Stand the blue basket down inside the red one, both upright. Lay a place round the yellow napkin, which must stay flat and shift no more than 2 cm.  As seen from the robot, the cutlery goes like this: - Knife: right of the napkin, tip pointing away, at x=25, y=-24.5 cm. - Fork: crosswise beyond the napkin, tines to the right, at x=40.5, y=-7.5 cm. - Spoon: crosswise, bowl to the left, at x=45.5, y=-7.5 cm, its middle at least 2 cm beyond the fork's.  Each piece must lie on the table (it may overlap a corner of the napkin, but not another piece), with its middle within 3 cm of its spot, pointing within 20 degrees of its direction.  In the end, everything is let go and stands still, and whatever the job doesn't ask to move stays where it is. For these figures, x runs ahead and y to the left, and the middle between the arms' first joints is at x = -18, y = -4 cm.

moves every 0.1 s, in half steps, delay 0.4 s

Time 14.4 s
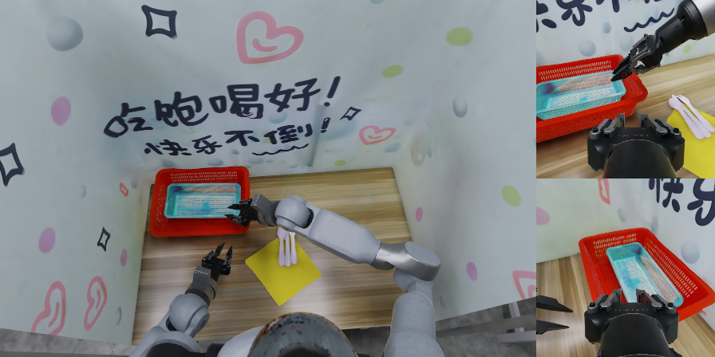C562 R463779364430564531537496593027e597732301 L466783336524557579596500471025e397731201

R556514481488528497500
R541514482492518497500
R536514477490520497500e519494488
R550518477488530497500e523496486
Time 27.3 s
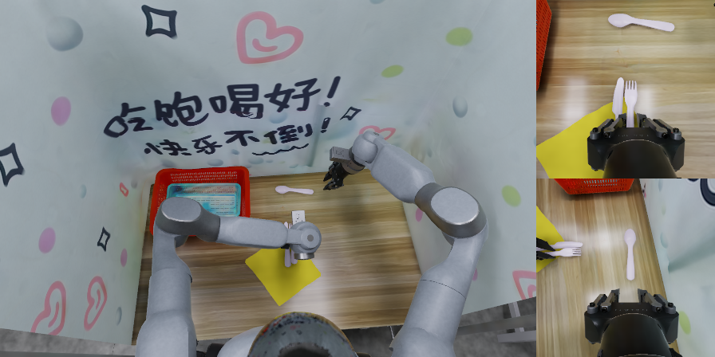C562 R551790394469595507510495599034e605678315 L522813349498595530600500507019e438707327

R504498504
R504498504
R504498502
R504498502
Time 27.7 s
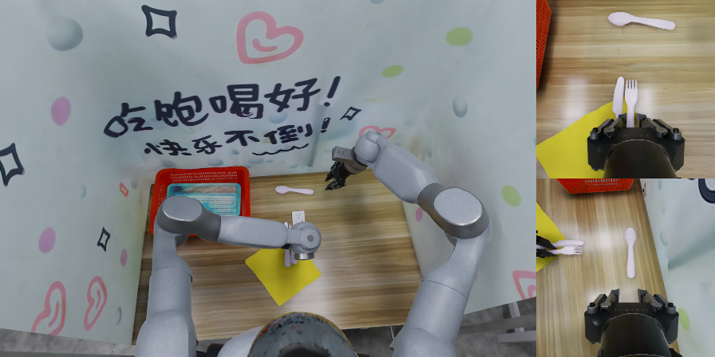C562 R552789394469595507510495599034e606677315 L522813349498595530600500507019e438706328

R504498502
R502498502
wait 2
L500500500500500500481
L500500500500500500481
L500500500500500500489
L500500500500500500489
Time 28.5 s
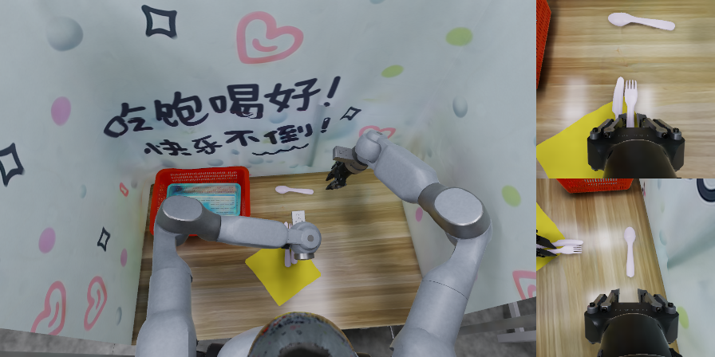C562 R552789394469595508510495599034e606677315 L522813349498595530600500507019e438706328

L500500500500500500489
L507464505
L513428509
L515440511
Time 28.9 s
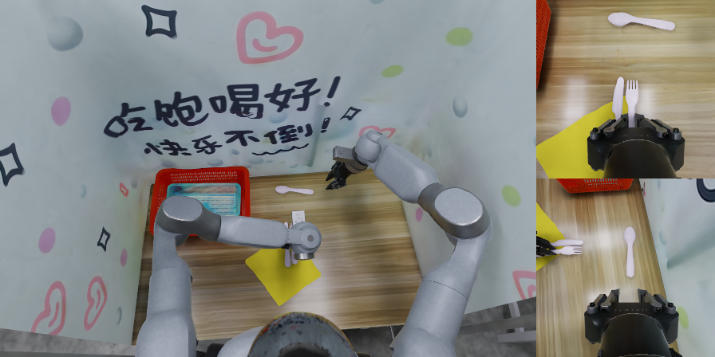C562 R552789394469595508510495599034e606677315 L522813349498595530600500507013e438706328

L508478501
L499502494
L498502496
L498502496
L500502496
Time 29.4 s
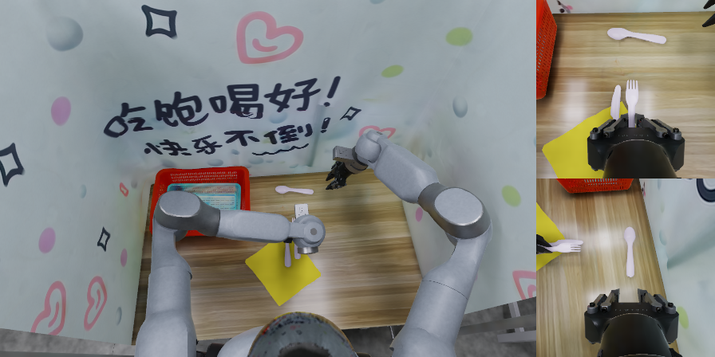C562 R552789394469595508510495599034e606677315 L524803351498595531600499507013e438702329

hold
hold
hold
L501500514500518500490
L503502528500534502490
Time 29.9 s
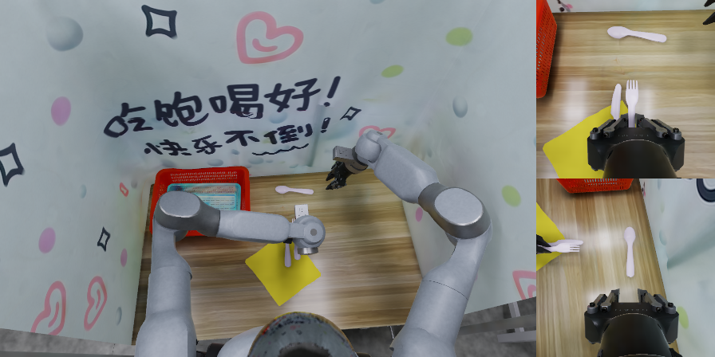C562 R552789394469595508510495599034e606677315 L524803350498595530600500507013e438701329

L498500540502536502490
L500500540502536500490
L500500538502538500490
L500500538502538502490e484494497
L500500540502536502490e486494497
L502500540502536500490
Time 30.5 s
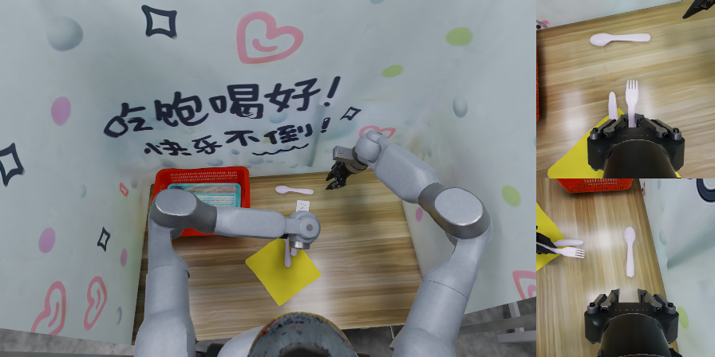C562 R552789394469595508510495599034e606677315 L525804354505595530599500483013e436699329

L500500540502536500490
L496500541502536502490
L498500540502536502490e511454509
L498500540502536502490e519446510
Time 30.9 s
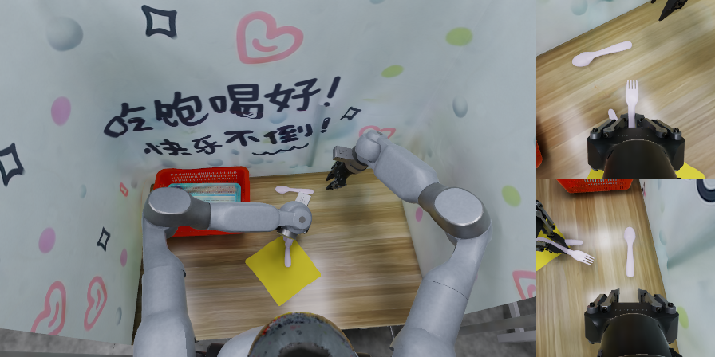C562 R552789394469595508510495599034e606677315 L526804362514595527588501452013e433696329

L496500545504538502490
L496502541502536502490
L496502539500536502490e531458509
L500498542502538502490e543448510
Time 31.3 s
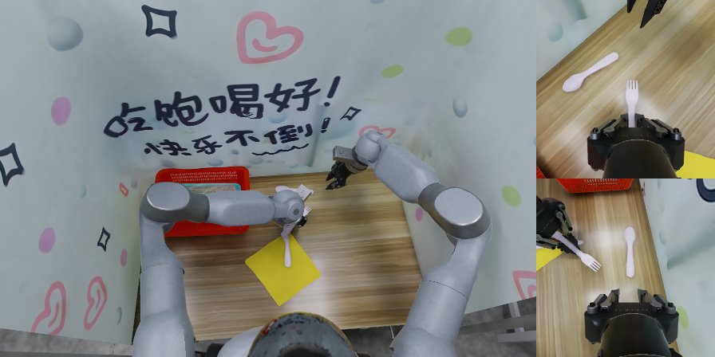C562 R552789394469595508510495599034e606677315 L527805368521595523571501429013e434689330

L496498549504536504490
L496500545504536502490
L498500544502536500490
L496500545502536502490e549480504
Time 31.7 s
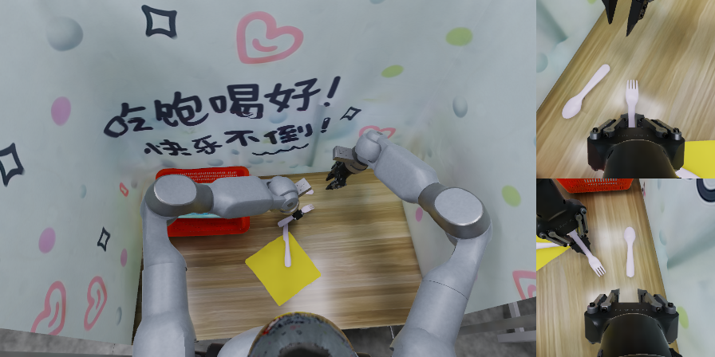C562 R552789394469595508510495599034e606677315 L528805374527595516547502412013e439683332

L496500547504538502490e551490503
L496502543504538502490
L493512535502522502490
L496520522502510502490
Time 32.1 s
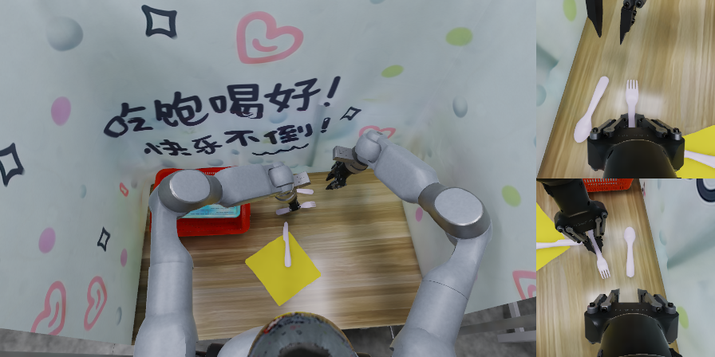C562 R552789394469595508510495599034e606677315 L528806379530595510524502403013e446679333

L497520512e500530500
L499516510502504500490e494530501
L503512508500504498490
L503510508
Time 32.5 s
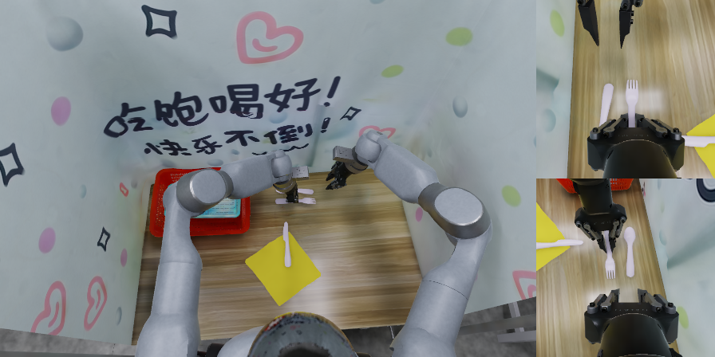C562 R552789394469595508510495599034e606677315 L528808386531595504502504400013e454680333

L503510510500504500490
L501512506
L499506506e494518499
L498502504e490512499
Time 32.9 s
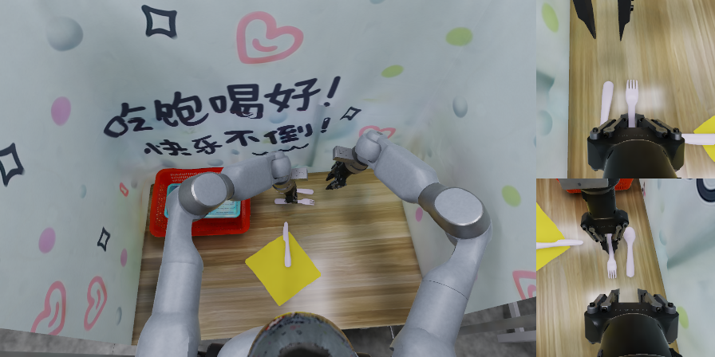C562 R552789394469595508510495599034e606677315 L527811387531595504500504400013e454684333

hold
hold
hold
L500498500500502500520
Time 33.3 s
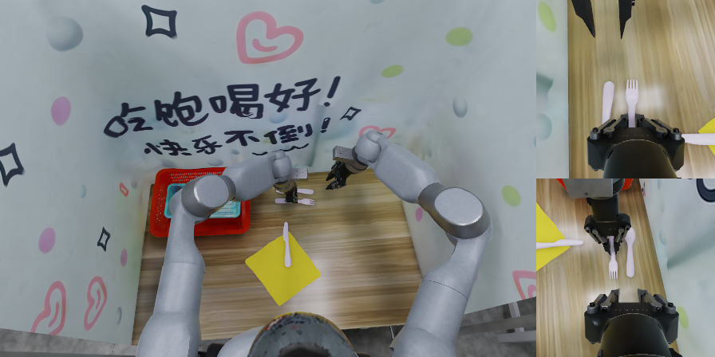C562 R552789394469595508510495599034e606677315 L528813388530595503498504400013e455687333

L500500500500502500520
L500500502502500500517
L500500502502500500506
hold
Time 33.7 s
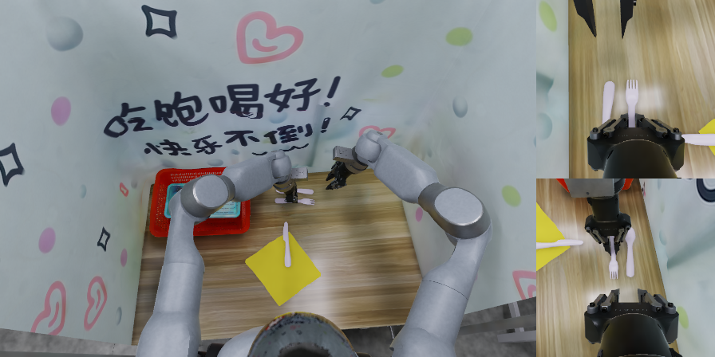C562 R552789394469595508510495599034e606677315 L528813388530595503498504400014e454687333

hold
hold
hold
L498472500
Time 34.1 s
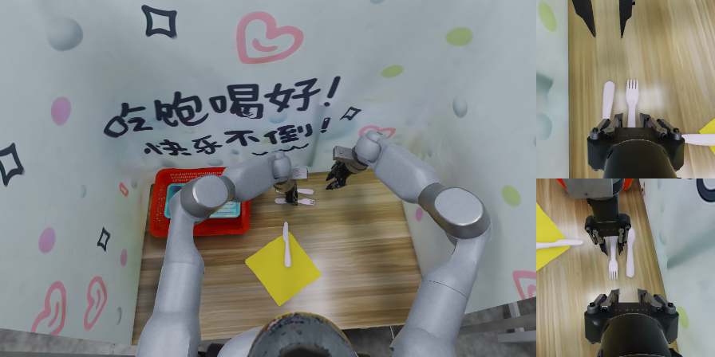C562 R552789394469595508510495599034e606677315 L528813388531595504498505400031e454687333

L496448498
L497452484500486498500
L497476464500472498500
L496494440498468496500e431500494
L502496436500468496500e435506492
L500496440500466496500
